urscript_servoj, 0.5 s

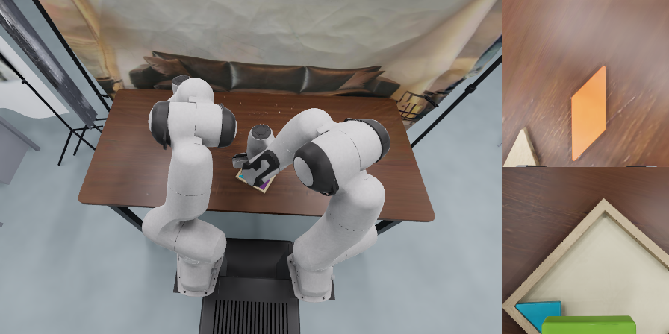R joints 23 10 7 -150 -9 166 69, 379 17 101, 9 3 -100, 27 -96 -1, 48. L joints -19 31 28 -118 -24 144 -50, 578 320 102, 0 0 -100, 86 51 0, 40. Camera -190 37 1125, 48 0 -88, 4 -100 2
servoj([0.4058, 0.1817, 0.1305, -2.6262, -0.1635, 2.8932, 1.2053]) # right
rq_move(100) # right
servoj([-0.3338, 0.5331, 0.4907, -2.0674, -0.4224, 2.5047, -0.8749]) # left
rq_move(125) # left

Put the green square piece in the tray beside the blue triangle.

servoj([0.4123, 0.1492, 0.1275, -2.6534, -0.1736, 2.8944, 1.2158]) # right
rq_move(111) # right
servoj([-0.3343, 0.5412, 0.4923, -2.0592, -0.4238, 2.5015, -0.8763]) # left
rq_move(119) # left
